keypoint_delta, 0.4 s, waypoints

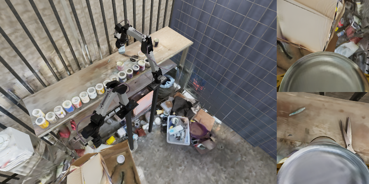R -172 1026 1306, -27 94 22, 65 0 76, 71. L -333 1148 371, -30 89 -34, -74 1 68, 72. Camera 1816, 0 81 58, 100 0 0

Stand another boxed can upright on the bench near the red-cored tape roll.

R615478576532496569498496482 L450430630513496514423497547
